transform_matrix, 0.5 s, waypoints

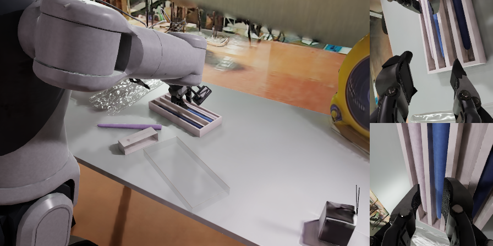R 558 -26 51, 42 -6 -91, -90 13 -42, 27. L 531 124 112, 24 -82 -53, -68 25 -69, 44. Camera -254 -623 665, 66 49 -57, 60 -80 0
right matrix: -0.141 -0.897 0.419 0.558 -0.990 0.129 -0.058 -0.026 -0.002 -0.423 -0.906 0.051; gripper: 0.027
left matrix: -0.694 -0.680 0.238 0.531 -0.522 0.246 -0.817 0.124 0.496 -0.691 -0.526 0.112; gripper: 0.044

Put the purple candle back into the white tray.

right matrix: -0.142 -0.896 0.421 0.557 -0.990 0.126 -0.064 -0.025 0.004 -0.426 -0.905 0.059; gripper: 0.034
left matrix: -0.693 -0.680 0.239 0.531 -0.524 0.247 -0.815 0.124 0.495 -0.691 -0.527 0.112
